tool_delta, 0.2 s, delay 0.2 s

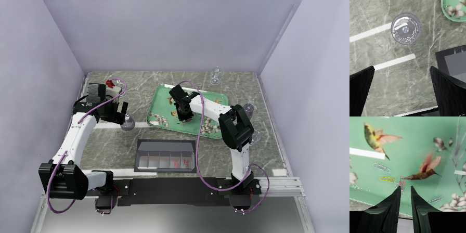R 58 904 532, -5 92 38, 97 -4 23, 15. L -274 780 466, 15 83 54, 96 1 -29, 86. Camera 948, 1 86 52, 100 -1 0

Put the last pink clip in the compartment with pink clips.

R500496510504500499499 L500500500500500500500
